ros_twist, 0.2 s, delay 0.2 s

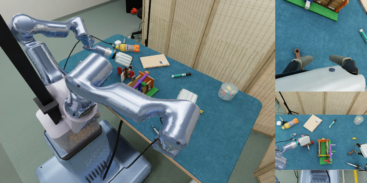R 377 -321 164, 29 49 -82, 89 18 42, 34, tips -6 68 134, -4 125 141, -12 86 85, -30 85 81, -49 91 78. L 485 154 59, 47 13 -87, 29 -96 1, 15, tips -8 75 133, -6 115 139, 5 86 86, 23 87 81, 41 93 79. Camera -130 -521 780, 49 47 -73, 68 -73 0

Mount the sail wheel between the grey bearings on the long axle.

right_twist: {linear: {x: 0.000, y: 0.000, z: 0.000}, angular: {x: 0.00, y: 0.00, z: 0.00}}
right_gripper: {position: 0.039}
right_thumb: {thumb_x: 0.000, thumb_y: 0.000, thumb_z: 0.000}
right_index: {index_x: 0.000, index_y: 0.000, index_z: 0.000}
right_middle: {middle_x: 0.000, middle_y: 0.000, middle_z: 0.000}
right_ring: {ring_x: 0.000, ring_y: 0.000, ring_z: 0.000}
right_little: {little_x: 0.000, little_y: 0.000, little_z: 0.000}
left_twist: {linear: {x: -0.024, y: -0.007, z: 0.052}, angular: {x: 0.00, y: 0.00, z: 0.00}}
left_gripper: {position: 0.019}
left_thumb: {thumb_x: 0.000, thumb_y: 0.000, thumb_z: 0.000}
left_index: {index_x: 0.000, index_y: 0.000, index_z: 0.000}
left_middle: {middle_x: 0.000, middle_y: 0.000, middle_z: 0.000}
left_ring: {ring_x: 0.000, ring_y: 0.000, ring_z: 0.000}
left_little: {little_x: 0.000, little_y: 0.000, little_z: 0.000}
